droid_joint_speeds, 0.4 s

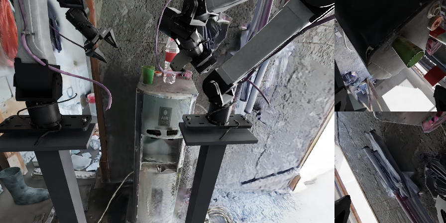R joints 41 54 33 -51 56 -75, 218 -224 169, 68 -51 -52, 73 46 51, 89. L joints 0 106 81 -48 40 -58, 397 125 153, 22 -63 -74, 73 -40 56, 90. Camera -415 -1 286, 88 -16 -46, -14 -99 7

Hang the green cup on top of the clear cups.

[0.00, -0.07, -0.03, -0.02, -0.02, 0.01, 0.00, -0.10, 0.48, 0.07, 0.47, 0.43, -0.70, 0.00]
